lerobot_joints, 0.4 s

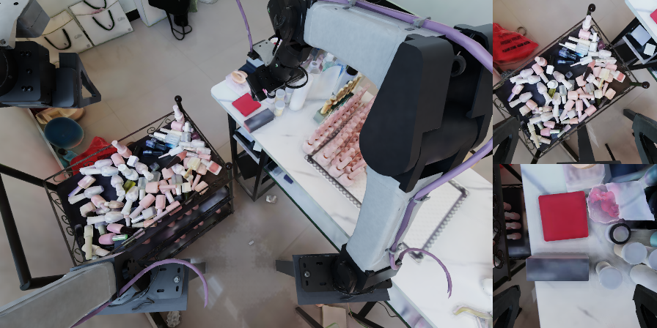R joints 16 121 104 -54 -5 -17, 461 -84 235, 27 17 -95, 55 -83 0, 90. L joints 12 75 90 -80 6 11, 274 272 416, 44 -1 -90, -1 -100 1, 90. Camera 41 5 665, 41 -4 -91, -4 -100 3
{"right_j1.pos": 15.7, "right_j2.pos": 121.3, "right_j3.pos": 103.6, "right_j4.pos": -54.3, "right_j5.pos": -5.3, "right_j6.pos": -16.9, "right_grip.pos": 100, "left_j1.pos": 12.3, "left_j2.pos": 75.3, "left_j3.pos": 90.3, "left_j4.pos": -79.8, "left_j5.pos": 6.3, "left_j6.pos": 11.4, "left_grip.pos": 100}

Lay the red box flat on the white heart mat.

{"right_j1.pos": 17.2, "right_j2.pos": 129.7, "right_j3.pos": 108.4, "right_j4.pos": -51.2, "right_j5.pos": -7.2, "right_j6.pos": -20.4, "right_grip.pos": 100, "left_j1.pos": 12.3, "left_j2.pos": 75.3, "left_j3.pos": 90.3, "left_j4.pos": -79.8, "left_j5.pos": 6.3, "left_j6.pos": 11.4, "left_grip.pos": 100}
